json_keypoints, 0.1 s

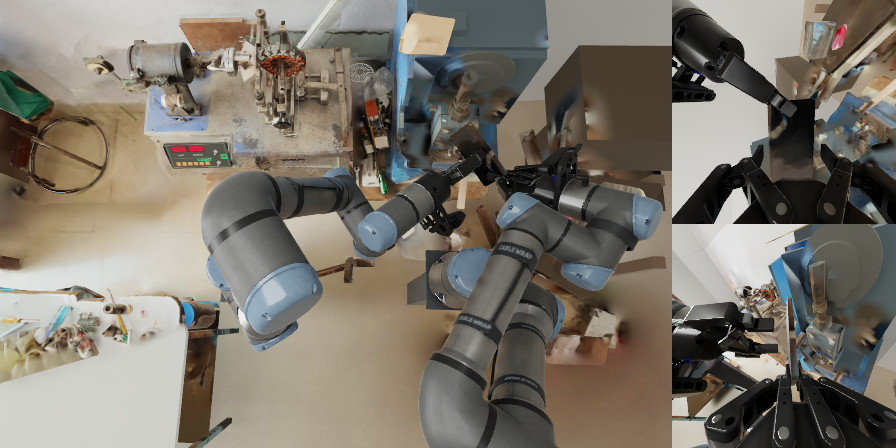R 220 -318 461, 45 66 -60, 64 -71 -29, 10. L 250 -263 476, 64 -71 -30, -2 37 -93, 87. Camera -113 -9 1434, 21 5 -98, 4 -100 -4
{"right": {"points": [165.8, -397.3, 533.3, 210.3, -307.8, 465.4, 229.5, -329.0, 456.6]}, "left": {"points": [173.3, -177.4, 512.1, 248.6, -243.1, 426.8, 250.4, -282.8, 526.1]}}

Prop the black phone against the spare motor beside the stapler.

{"right": {"points": [165.7, -397.3, 533.3, 213.3, -311.1, 463.9, 226.3, -325.5, 457.9]}, "left": {"points": [169.5, -173.4, 513.3, 244.7, -238.8, 427.5, 246.7, -278.9, 527.4]}}
